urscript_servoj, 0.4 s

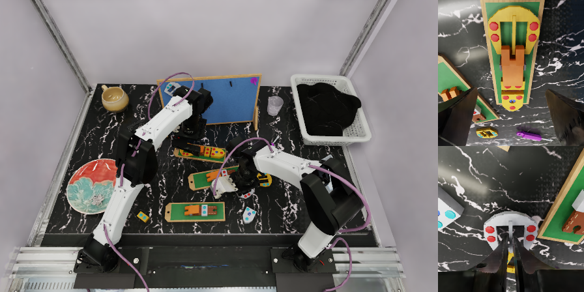R joints 36 99 60 -50 -11 -82, 238 -137 37, -8 18 -98, 89 46 1, 4. L joints -31 144 137 -86 -6 -112, 405 39 69, 2 12 -99, 99 -16 0, 84. Camera -124 -21 889, 54 -2 -84, 0 -100 2
servoj([0.6219, 1.7211, 1.0552, -0.8758, -0.1974, -1.4258]) # right
rq_move(244) # right
servoj([-0.5471, 2.5059, 2.3919, -1.5039, -0.1050, -1.9612]) # left
rq_move(1) # left

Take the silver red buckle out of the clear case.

servoj([0.6284, 1.7625, 1.0117, -0.8124, -0.2265, -1.4668]) # right
rq_move(255) # right
rq_move(0) # left
